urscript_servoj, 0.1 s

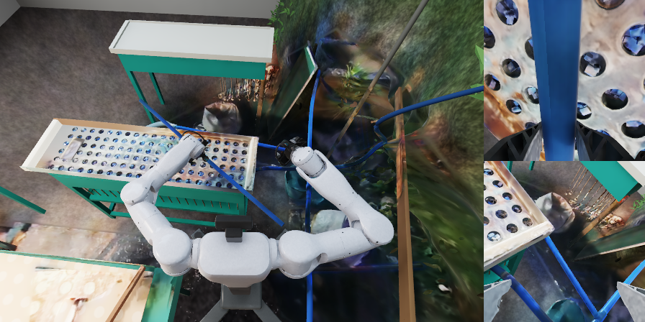R joints -20 -15 32 -120 66 59 2, 491 -212 297, 73 21 -65, 57 -71 41, 78. L joints 13 -47 -6 -80 26 0 -66, 580 218 111, 44 2 -90, -69 65 -32, 22. Camera -173 -39 1279, 52 2 -86, 1 -100 -2
servoj([-0.3567, -0.2570, 0.5581, -2.1019, 1.1554, 1.0353, 0.0285]) # right
rq_move(15) # right
servoj([0.2293, -0.8116, -0.1087, -1.3938, 0.4490, 0.0003, -1.1495]) # left
rq_move(186) # left

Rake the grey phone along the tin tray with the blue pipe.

servoj([0.0064, -0.2554, 0.2373, -2.1402, 1.0775, 1.0370, 0.1335]) # right
rq_move(19) # right
servoj([0.2135, -0.7823, -0.1396, -1.3970, 0.4341, 0.0822, -1.1625]) # left
rq_move(255) # left
